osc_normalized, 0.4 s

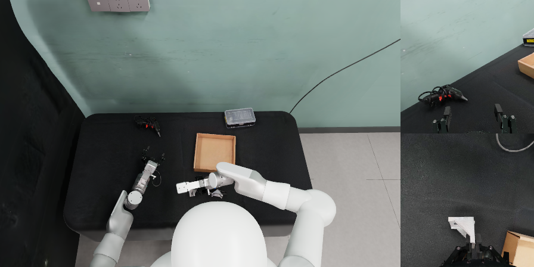R 417 30 61, 18 39 -90, 94 20 27, 6. L 579 224 96, 95 -30 -12, -32 -89 -33, 70. Camera -5 44 1288, 50 -3 -87, -3 -100 2

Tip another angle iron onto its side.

[-0.060, 0.021, -0.055, 0.368, 0.117, -0.237, 1.00, 0.000, 0.000, 0.000, 0.000, 0.000, 0.000, -1.00]
